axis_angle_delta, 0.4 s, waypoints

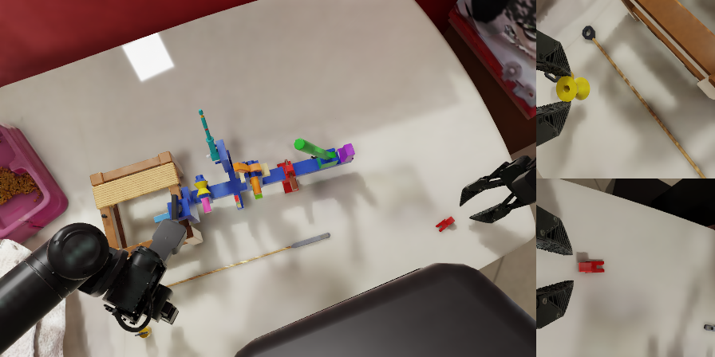R 159 -448 55, -14 48 -87, 96 27 -1, 31. L 180 266 87, -20 17 -97, -67 -74 1, 30. Camera 168 29 942, 23 -8 -97, -33 -94 0

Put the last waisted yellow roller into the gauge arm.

right position: 0.0 0.0 0.0; gripper: 3.1
left position: -2.0 -6.3 -1.5; rotation: -0.01 0.13 0.99 5.0; gripper: 0.0
